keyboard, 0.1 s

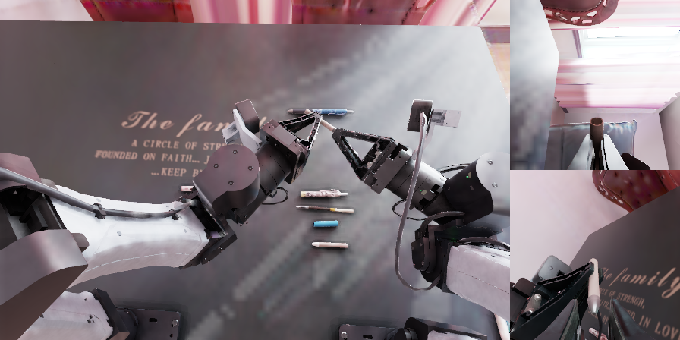R 122 382 229, -75 1 66, 44 75 49, 21. L 77 383 258, 66 2 75, 1 -100 1, 7. Camera 557, -3 91 42, 100 3 0

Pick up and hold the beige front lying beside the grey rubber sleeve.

L> d1 s1 x7
